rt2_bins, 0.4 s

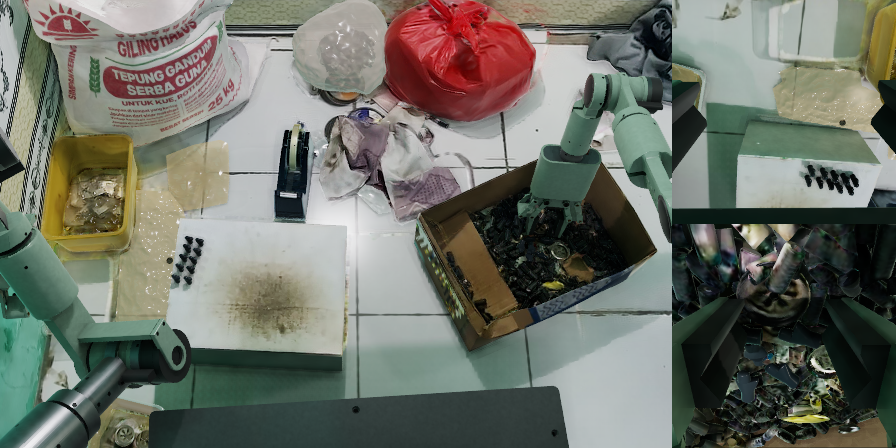R 547 -386 39, -28 4 -96, -16 -99 0, 39. L 413 455 290, 2 0 -100, 100 2 2, 75. Camera 13 37 1355, 40 -2 -92, -6 -100 0

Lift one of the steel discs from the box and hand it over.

0 128 127 128 127 125 128 120 128 128 128 128 128 128 0
